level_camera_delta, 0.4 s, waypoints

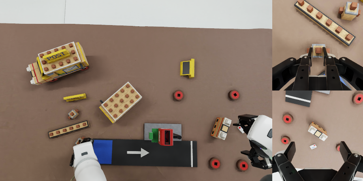R 353 587 -65, 0 100 1, -19 -1 98, 87. L -238 830 -121, -40 87 28, 57 0 82, 24. Camera 878, 2 99 15, 100 -2 0

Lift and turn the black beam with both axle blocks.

R500500500500500500501 L504476498496504498540
